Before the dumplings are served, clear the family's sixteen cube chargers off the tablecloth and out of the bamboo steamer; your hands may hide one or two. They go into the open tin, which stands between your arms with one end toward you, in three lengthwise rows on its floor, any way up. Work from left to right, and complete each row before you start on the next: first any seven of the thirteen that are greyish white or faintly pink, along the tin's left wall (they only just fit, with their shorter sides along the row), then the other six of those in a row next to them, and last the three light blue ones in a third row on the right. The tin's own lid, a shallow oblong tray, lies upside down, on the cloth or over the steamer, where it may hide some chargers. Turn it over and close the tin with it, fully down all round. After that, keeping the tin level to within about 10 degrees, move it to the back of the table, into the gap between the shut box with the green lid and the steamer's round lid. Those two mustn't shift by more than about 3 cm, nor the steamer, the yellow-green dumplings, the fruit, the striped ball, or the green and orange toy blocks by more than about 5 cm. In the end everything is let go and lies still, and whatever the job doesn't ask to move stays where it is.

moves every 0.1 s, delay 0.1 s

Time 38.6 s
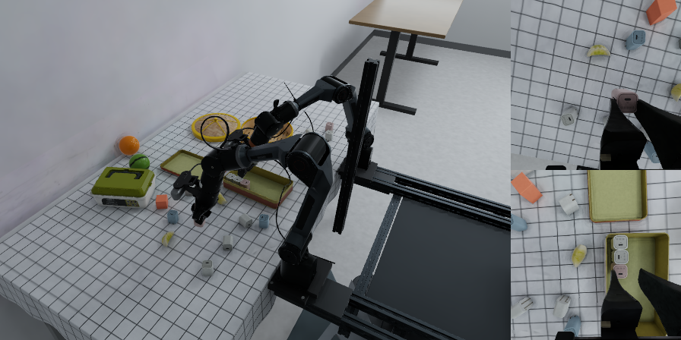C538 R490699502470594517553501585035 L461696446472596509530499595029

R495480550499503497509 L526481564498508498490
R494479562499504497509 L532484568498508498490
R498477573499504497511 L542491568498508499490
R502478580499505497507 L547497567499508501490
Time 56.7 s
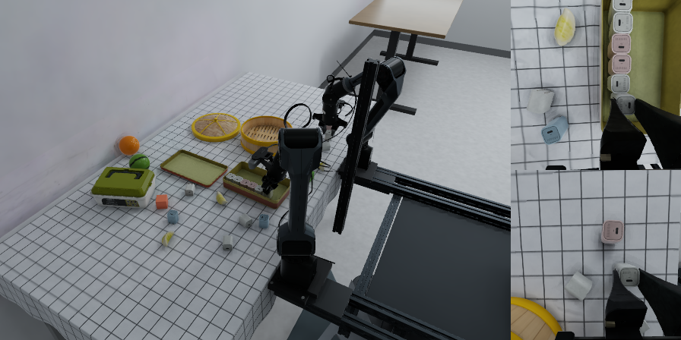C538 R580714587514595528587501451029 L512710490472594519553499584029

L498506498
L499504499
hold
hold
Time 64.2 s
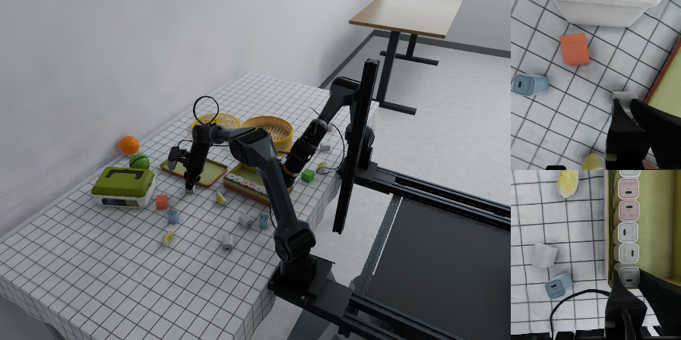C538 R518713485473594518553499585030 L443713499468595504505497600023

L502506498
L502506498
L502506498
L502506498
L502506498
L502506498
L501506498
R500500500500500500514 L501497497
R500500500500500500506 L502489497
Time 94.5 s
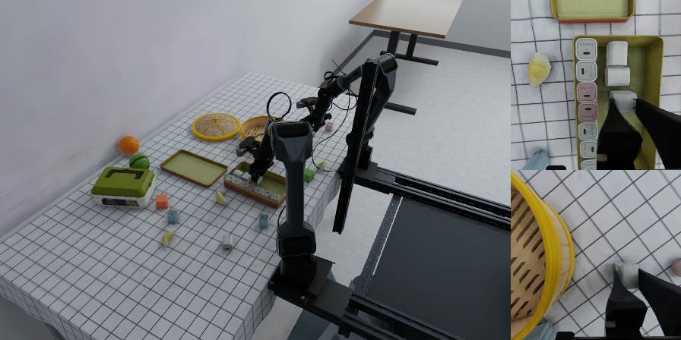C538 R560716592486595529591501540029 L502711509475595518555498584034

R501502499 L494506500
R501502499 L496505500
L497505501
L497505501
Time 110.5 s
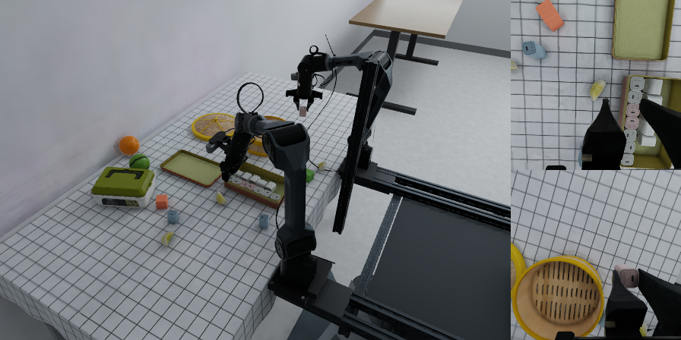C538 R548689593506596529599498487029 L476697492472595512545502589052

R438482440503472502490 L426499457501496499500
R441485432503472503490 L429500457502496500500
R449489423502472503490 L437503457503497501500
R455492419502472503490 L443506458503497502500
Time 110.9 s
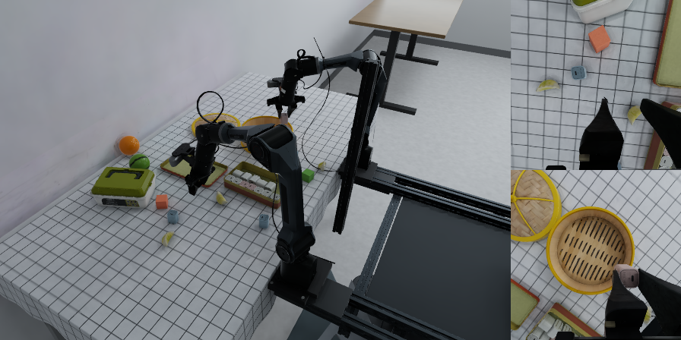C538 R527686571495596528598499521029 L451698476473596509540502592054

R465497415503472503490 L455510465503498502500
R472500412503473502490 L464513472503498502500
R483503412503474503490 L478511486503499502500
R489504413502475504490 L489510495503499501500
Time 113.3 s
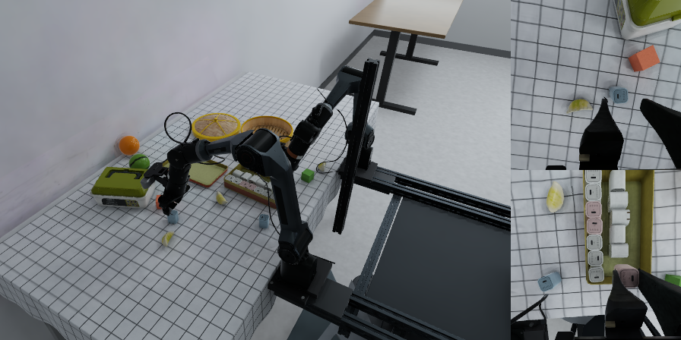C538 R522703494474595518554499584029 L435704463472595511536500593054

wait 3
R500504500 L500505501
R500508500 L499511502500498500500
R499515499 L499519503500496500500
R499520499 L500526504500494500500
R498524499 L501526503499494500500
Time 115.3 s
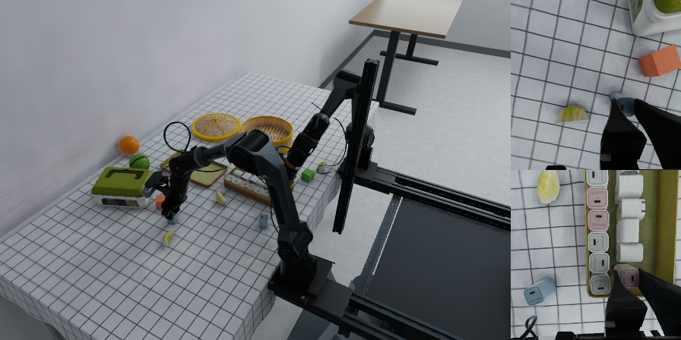C538 R520713493473594518553500585029 L433713464469595510529499596029

L503502500
L502502500
L502502500
L502502500
L502502500
L502502499
L502502499
L502501500
L501501499
L501501499
R500500500500500500514 L501492500
R500500500500500500506 L501482499
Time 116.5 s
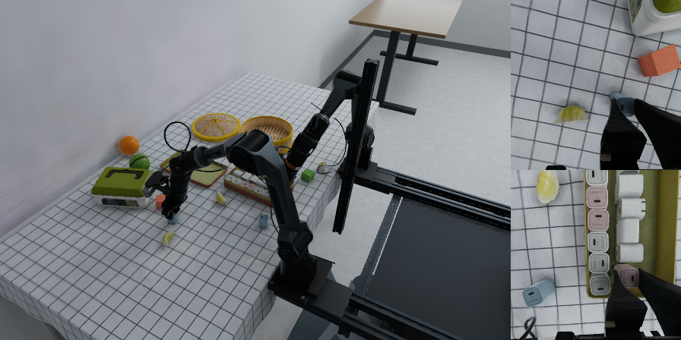C538 R520713493473594518553499585031 L433713464469595510529500596029

R500495500 L503469507500504500490
R500491500 L505457514500508500490
R500479502 L506454529501517502490
R500468503 L506456541502524504490
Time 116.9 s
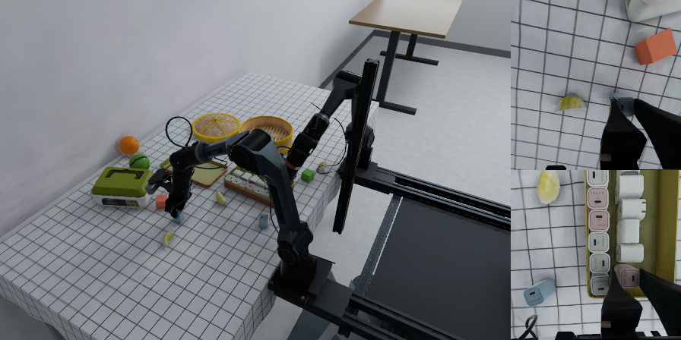C538 R520712493472594518553499585035 L438710465477597507535502594029

R500464519499501499500 L514464552502533504490
R499465533499503499500 L521468558501538503490
R502471553499505499506 L529472563501543503490
R506477566500506498506 L536476565502547502490
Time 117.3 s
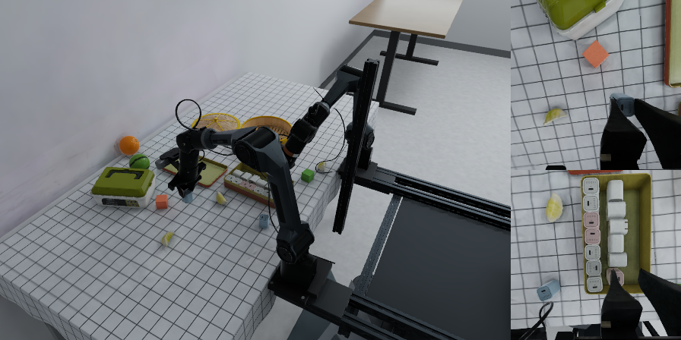C538 R518702499472594518555501584036 L446703481482597513566502575029

R515484577500506498511 L543479565503550502490
R520488580500506498509 L548480565504551502490
R528495577500507499513 L553482561505551502490
R531501571499507500509 L555483558506550502490
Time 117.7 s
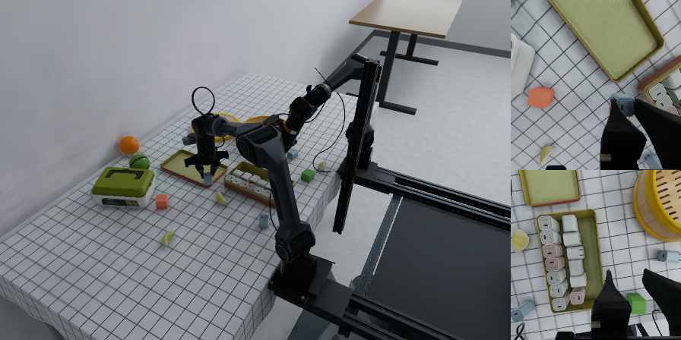C538 R522697525476595521562498578050 L463701501495598520596499527029

R533510560499506501507 L555485551507547502490
R534516551499505502500 L553486546508544502490
R529520537499504502500 L546491538509538502490
R523521527499503502500 L541494532509534501490
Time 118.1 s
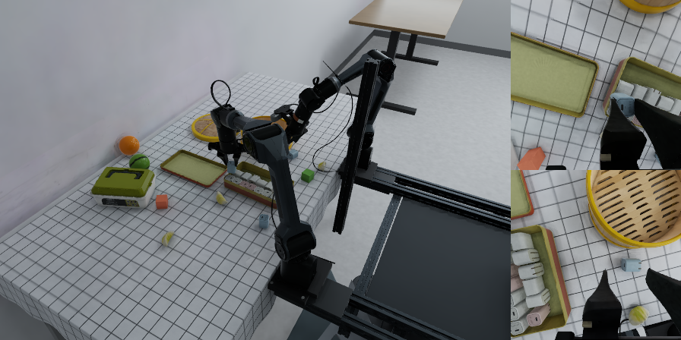C538 R534701546479595524569497572059 L483701516509597522596497474029

R512515514 L527497524508524501490
R504508505 L516497519507516502490
L504493514507507502490
L496490512507502502490
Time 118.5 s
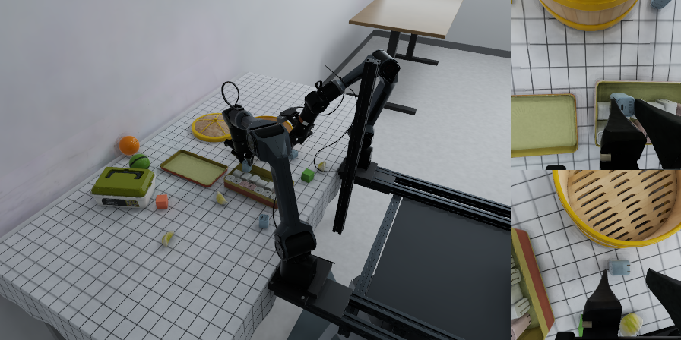C538 R538706551479595523571498570059 L495705521518596520585495448029

L493488511506500502490
L492488509506499502490
L492488509506499502490
L492488509506499502490
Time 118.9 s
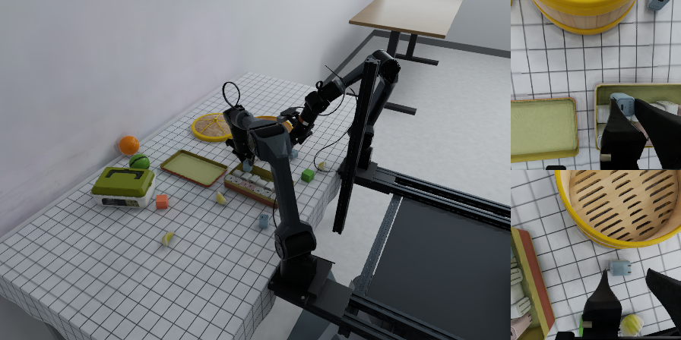C538 R538706551478595523571499571059 L495705522518596521584496446029

L493489507505499502490
L494490505504499502490
L496492503
L497493502
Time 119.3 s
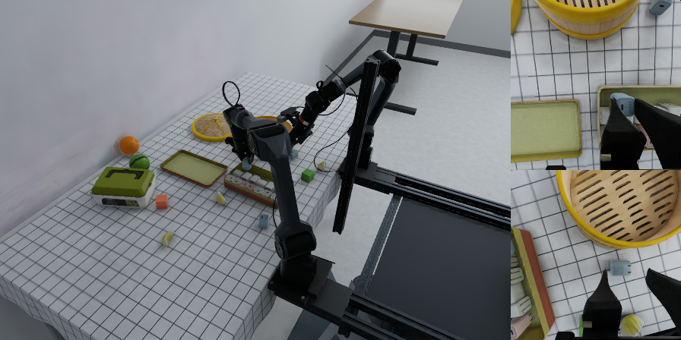C538 R538706551477595523570500571059 L495704524517596524584499446029

L497494501
L498496500
L499498499
hold
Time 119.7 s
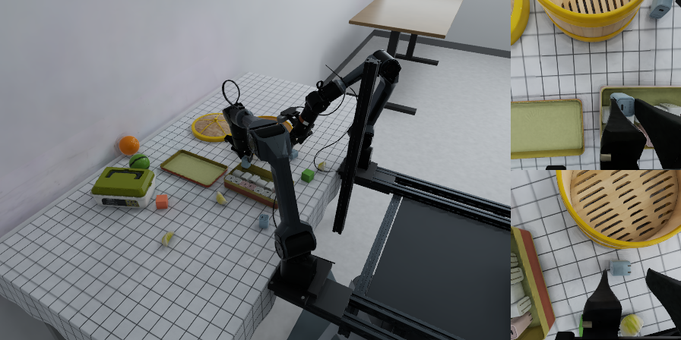C538 R538706551477595523570499571059 L494702525516595526584500446029

hold
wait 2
R500506500 L500505500
R500511501500498500500 L501509500
R500518501 L501515500501500499490
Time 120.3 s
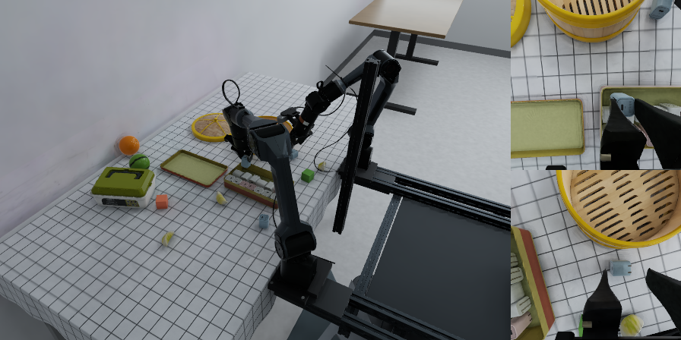C538 R538707551477595523570500571059 L494702525516595526584501446029

R500524501499498499500 L503521500
R500524501499498498500 L503524500501501498490
R500522501 L503525501
R500514501499499499488 L502523500
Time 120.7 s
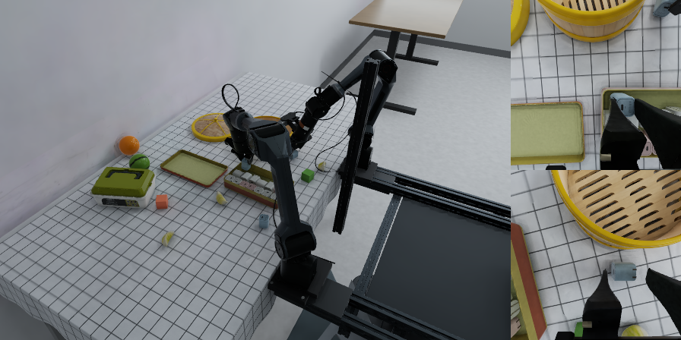C538 R538713552476595522568500574059 L494706525516594529584502446029

R500508500500500499488 L502521500499500498490
R500504500500500499468 L501516499
R501504500500501499474 L501512499
R501504499500501498487 L501511498
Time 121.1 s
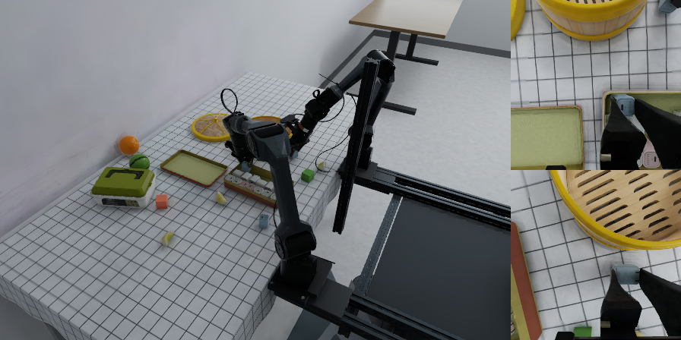C538 R538715552475595521567500575035 L494709526516594530584503446029

R501504499500501498489 L502510497
R501504499500500498489 L502510497
R502503499500500499489 L502510497
R502503500 L502508498
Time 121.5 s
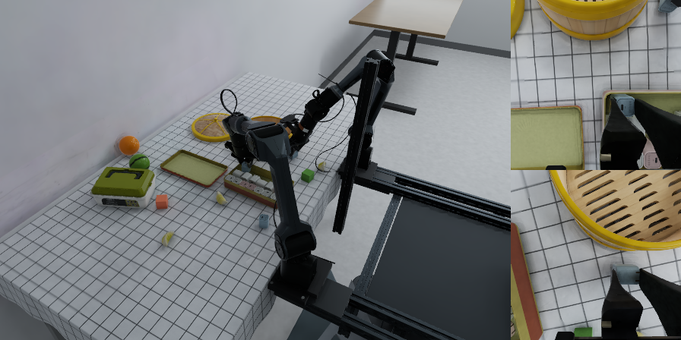C538 R538715552475595521567501574034 L494710526517594530584502446029

R502503499 L501506498
R502503500 L501502499
R502503500
R502503500
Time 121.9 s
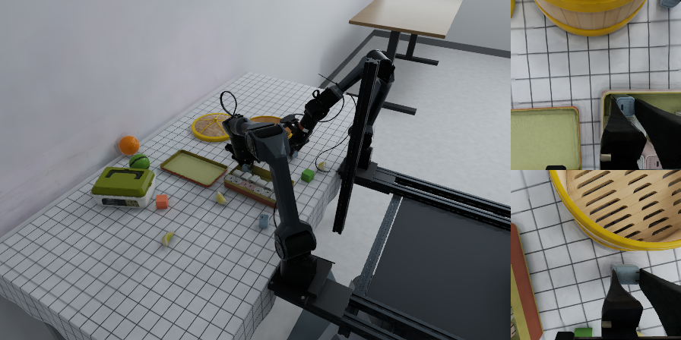C538 R538715552475595522567501574034 L495712525518594528584501446029

R502503499
R502503499
R502503500
R502503500
R502491500 L500500500500500500514
R502479500 L500500500500500500506
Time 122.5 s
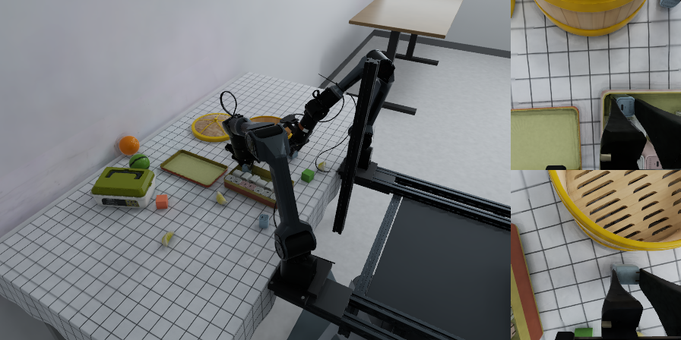C538 R538715552475594522567501574034 L495712525518594528584501446031

R502459500 L500495500
R500441499 L500491500
R496436496499495500490 L500479499
R495439493499490498490 L500467498
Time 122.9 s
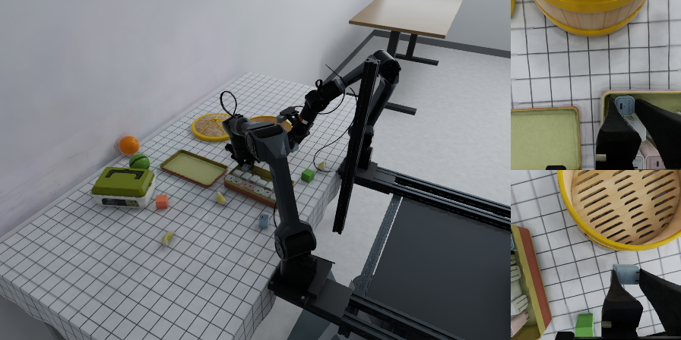C538 R538704552478595522567499574034 L495711525518594528584501446035

R490457487500481496490 L499459486500498500500
R485472482500474495490 L497457475500496501500
R479487477500465494490 L497461458499493501504
R475495473499459493490 L499467444498491501500
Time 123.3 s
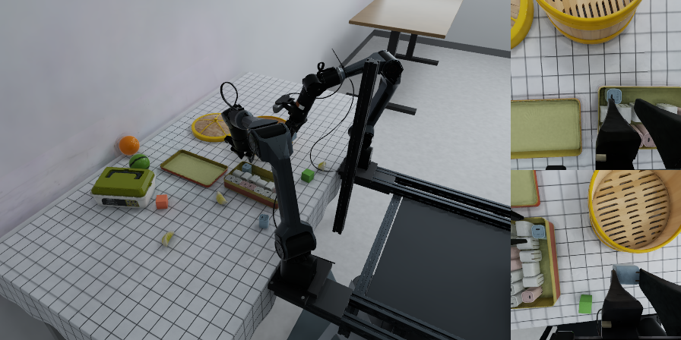C538 R534692549480596518551495586034 L495699522517594530585501448036

R470499467498454494490 L503474431497490501509
R467499464497450496490 L506477424498489501507
R465500461497448498490 L511487419498489501511
R464500459496447500490 L515496418498488501508
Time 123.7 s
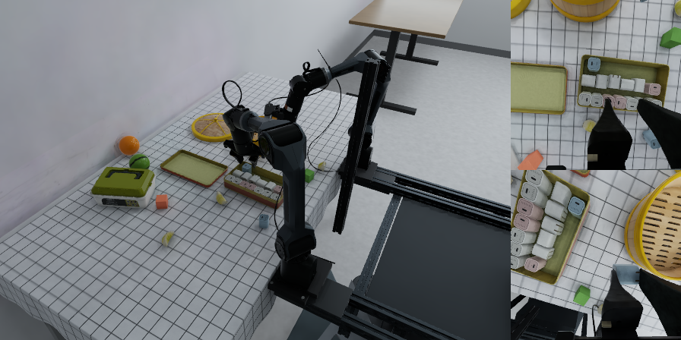C538 R524694540483598506503494600034 L497690499515594529590499457047

R465500458495448503490 L518508422498488501506
R466500458494449505490 L520517426499489502500
R469501460493453507490 L519526436499490502500
R472501462493456508490 L518532445499491502500
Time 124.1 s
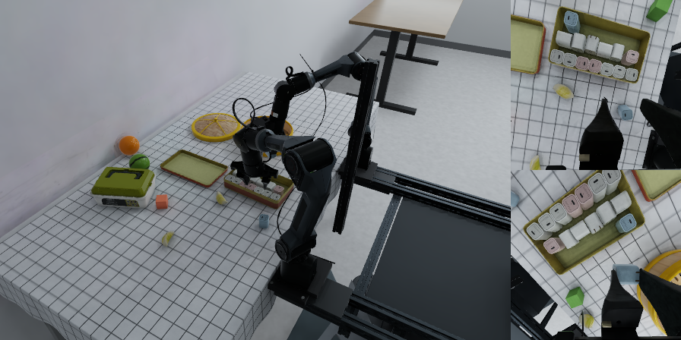C538 R513697528484598491449499586034 L504693473511595529595498469054

R477503468493464508490 L512530462500493502500
R480505472494469508490 L508525475500495502500
R486504479495479507490 L502514488501498502500
R489501485496487506490 L500507496
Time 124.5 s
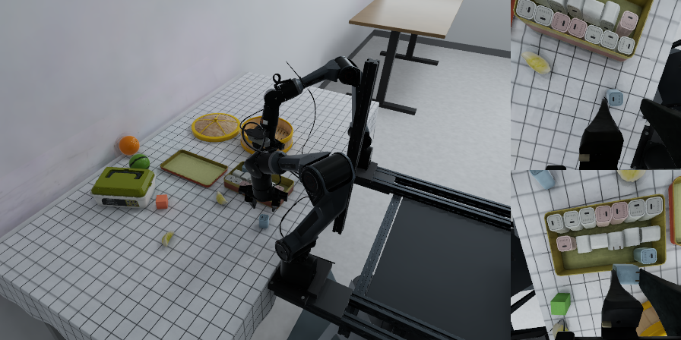C538 R507703519486597478420502560034 L509703460508596528597499476054

R491496491497494505490
R493492494498497505490
R494491495498499504490
R495490495498499504490
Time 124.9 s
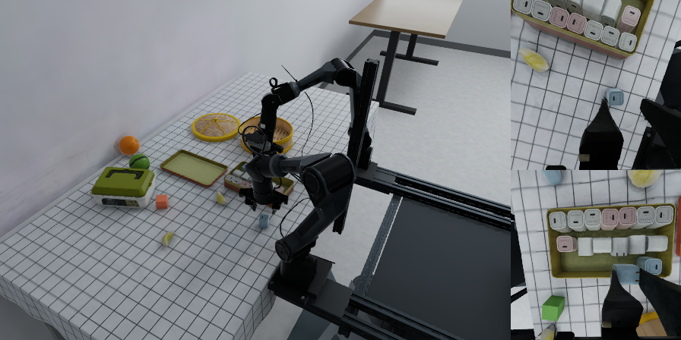C538 R506705518486596476416501554034 L509704459508595529597500476054

R496490495498499504490
R496490495498499504490
R496490496498500503490
R497491497
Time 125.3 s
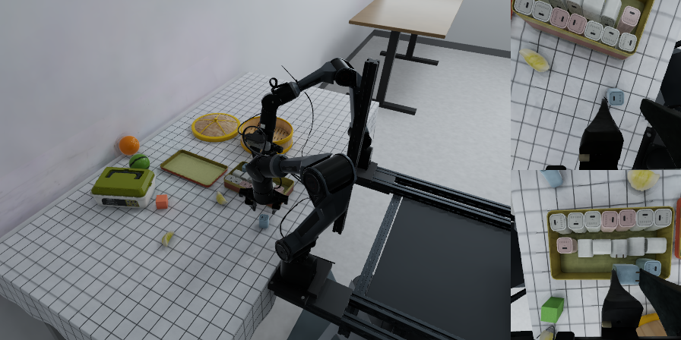C538 R505705517485596475416501554034 L509704459507595529597500476054

R498493499
R499495500
R500497500
hold
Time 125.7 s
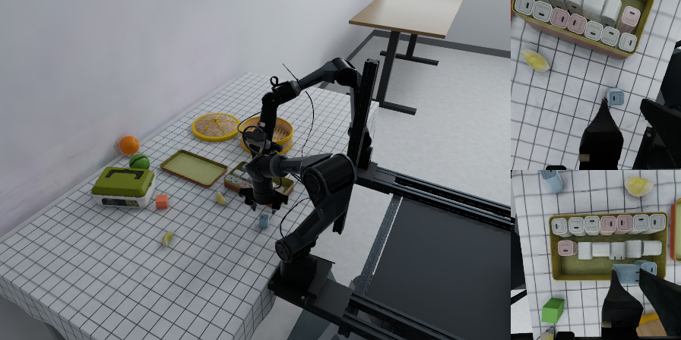C538 R505703516483595474416500554034 L509704459507595529597500476054

hold
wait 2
R500505500 L500505500
R500509500 L499511500
R499516500 L499520501
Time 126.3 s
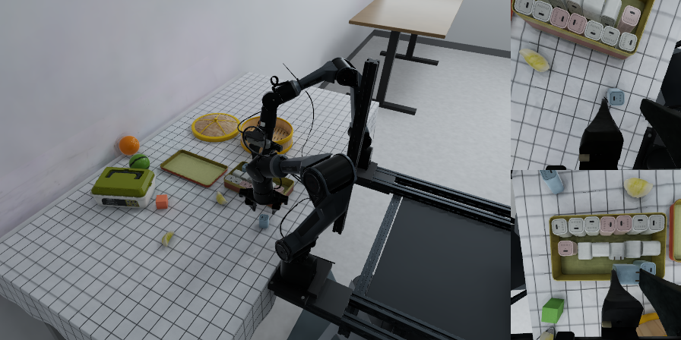C538 R504703516483595474416499554034 L509704459507595530597501476054

R499524500 L499527501
R499529501501499498490 L499527501500499499500
R500532501501499497490 L499524501
R500527502 L499515501500500499488
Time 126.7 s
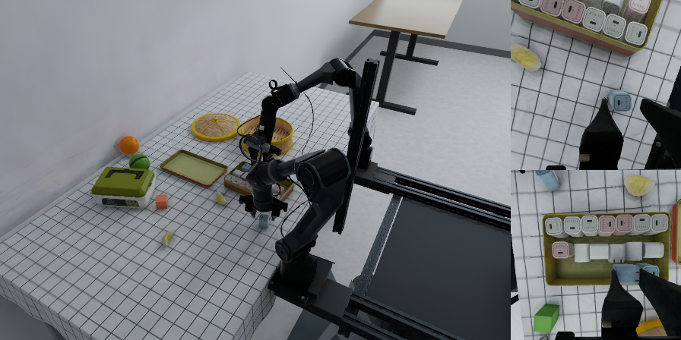C538 R503707516482595474415498553034 L508711459507595531597501476054

R500522502 L500508501500500499488
R501515502 L501504500499500499468
R501511502 L501503499499500499474
R502510502 L501503499499500499487
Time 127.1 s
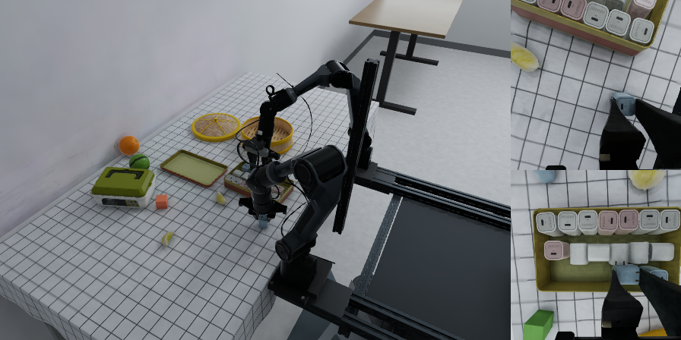C538 R502711516482595474415499552034 L508713460506595532597501477030

R503510501 L501503499498500499488
R503509501 L501503499499500499488
R503509501 L501503499499500499488
R503508501 L501502499
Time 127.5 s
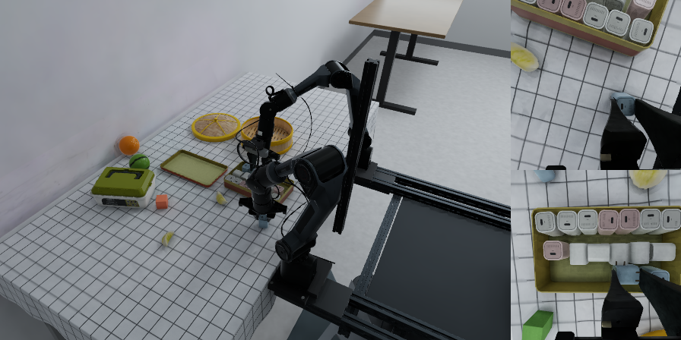C538 R503712516483595474415499552034 L508713460507595532597501476029

R502505501
R501502501
hold
hold
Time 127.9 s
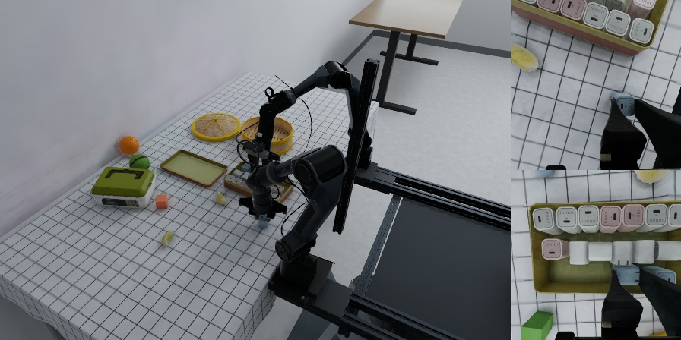C538 R503713516484595474415500552034 L508713460507595532597501476029

R500500501500500500514 L500491500
R500500500500500500506 L500482500
R500496500 L500469503
R500491501 L497456509500502501490
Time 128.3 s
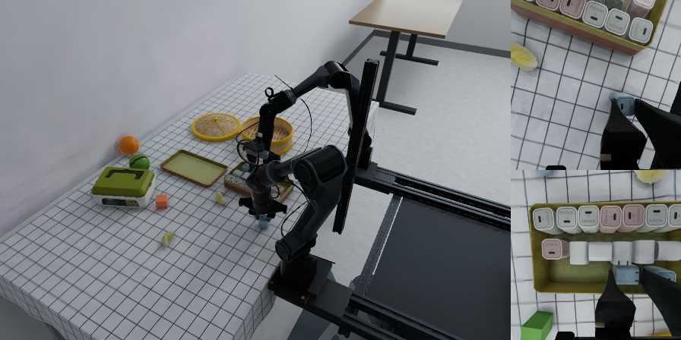C538 R503713516484595474415500552041 L508712460508595530597500477029

R501479501500501500500 L494456518501503502490
R501467502501502500500 L494462524501505502490
R507461509502510499500 L495468532501507501490
R512461516503516499500 L495473537501507501490
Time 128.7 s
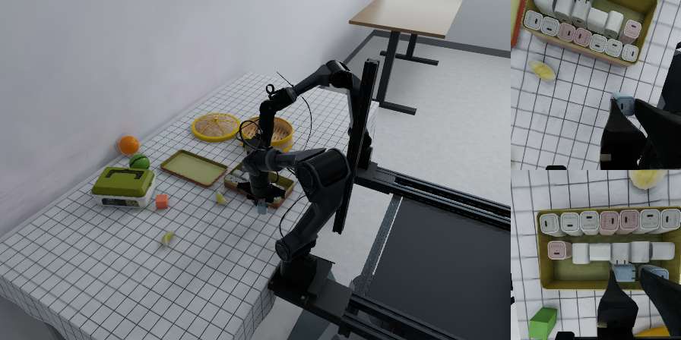C538 R503708516484595474416501554040 L507701465509595530596500473029

R522466524504526498500 L497476543500508501490
R528469531505534497500 L499478546500509501490
R536474537505541497509 L502482549500509501490
R539475541505546498509 L504485551501509501490
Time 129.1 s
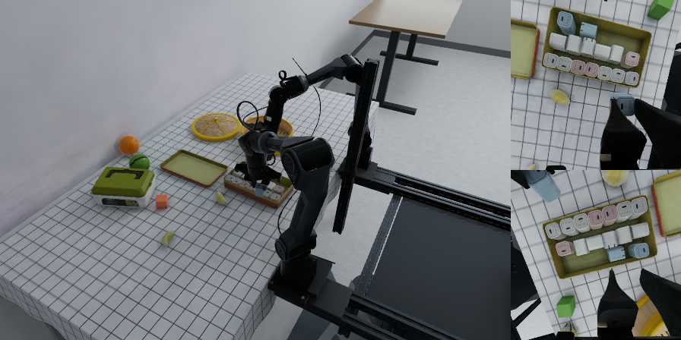C538 R510698523479596483434499575042 L506695480511595529594500465029

R542481542503549500510 L507490551501509501490
R542485542502550503505 L509494550501509501490
R540492539500548505500 L512498547501508502490
R535496536499546508500 L514500544501508502490
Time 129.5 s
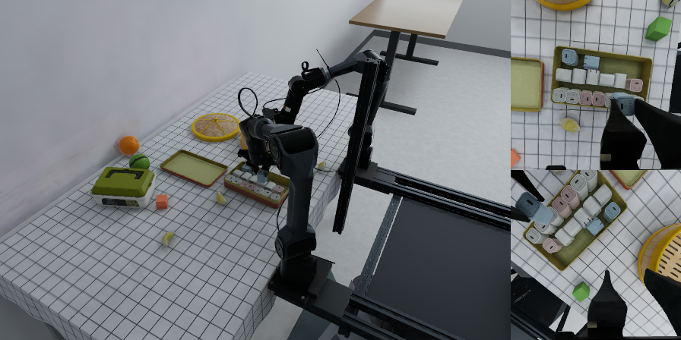C538 R524692535476597499481497598053 L508695496515595527590499456029

R529499530499539509500 L514504539501507502490
R524501526499534509500 L512507535502506502490
R515500519499523507500 L509508527502504501490
R508499513499515506500 L507507522503503502490
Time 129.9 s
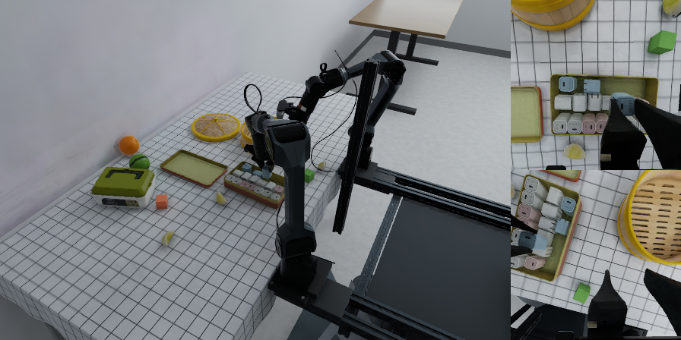C538 R534693543471595509524498597053 L513701507517596524586498449029

R502497507500507504500 L503502515503502502490
R499496505501503503500 L502496511504501502490
R499495504501502502500 L500492508504501501490
R499496503 L500490507504501501490
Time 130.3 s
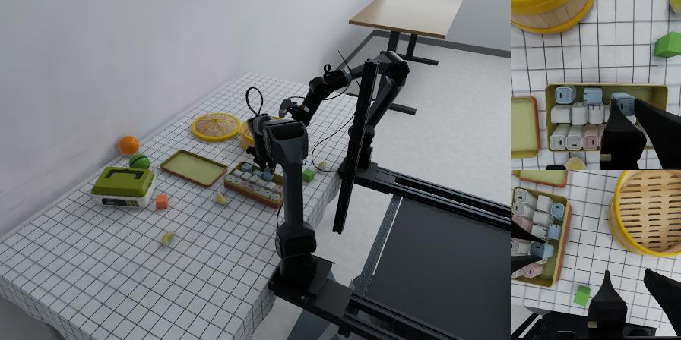C538 R536694545470595510533500595053 L514705510517596524585499447029

R498496503 L500490506503501501490
R498495503 L500490505
R499496503 L500490505
R499497502 L500491504
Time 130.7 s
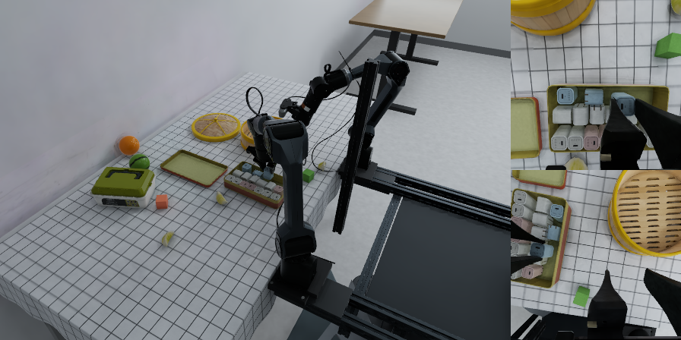C538 R536693546470595511533500594053 L514704511516595525585499447029

R499498501 L501492503
L501494502
L501495501
L501496500
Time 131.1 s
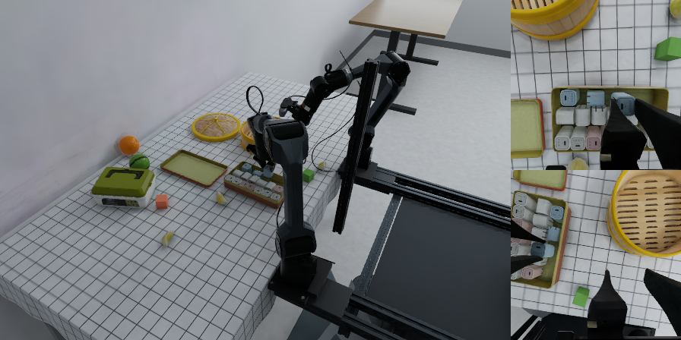C538 R536693546469594512533499594053 L514703512516595526585500447029

L500498499
hold
hold
hold
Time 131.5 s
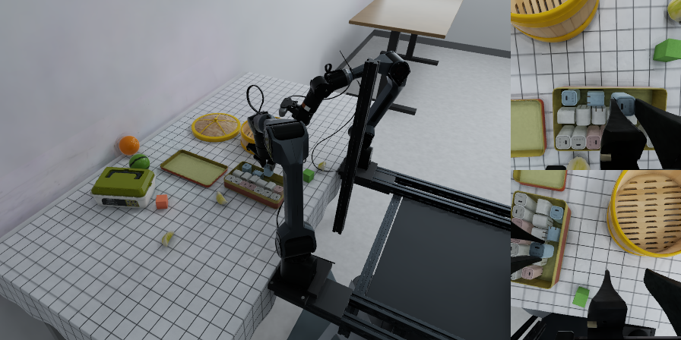C538 R536693546469594512534499594053 L514702512516595527585501447029

L502499499
L504498499501500499490
L505497499
L505498499
L504505498
L503510498
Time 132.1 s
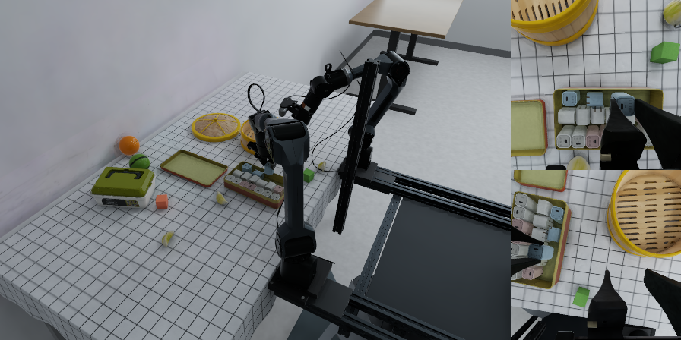C538 R536693546469594512534500594053 L515701512516595528584501446029

L502516499
L501521500
L500525500
L501529500
